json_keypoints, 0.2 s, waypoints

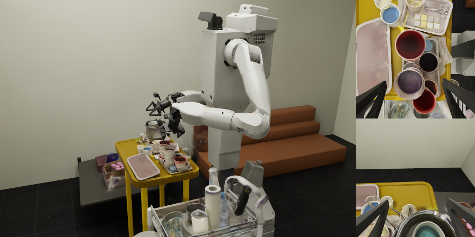R 441 -249 226, 93 0 -36, 0 -100 0, 89. L 410 118 186, 4 -41 -91, -100 -6 -1, 89. Camera 942 1774 937, -31 -89 -34, -94 33 0
{"right": {"points": [329.4, -248.5, 269.8, 441.3, -194.2, 226.0, 441.1, -303.5, 226.4]}, "left": {"points": [406.0, 166.5, 295.3, 355.6, 114.8, 184.9, 464.9, 120.9, 186.5]}}

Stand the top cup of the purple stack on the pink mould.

{"right": {"points": [329.4, -248.6, 269.8, 441.3, -194.1, 226.0, 441.0, -304.0, 226.4]}, "left": {"points": [417.2, 176.9, 298.3, 361.7, 135.3, 186.1, 471.0, 136.1, 185.0]}}
